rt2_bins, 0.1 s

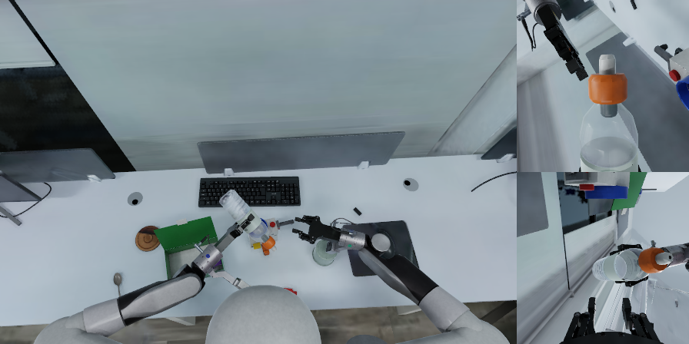R 409 -130 267, 31 95 0, -95 31 0, 33. L 432 39 291, 72 -69 -1, 33 36 -87, 58. Camera 55 -5 1252, 50 0 -87, -4 -100 -2

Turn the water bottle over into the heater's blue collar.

0 128 128 128 128 128 128 131 130 126 129 138 119 131 191
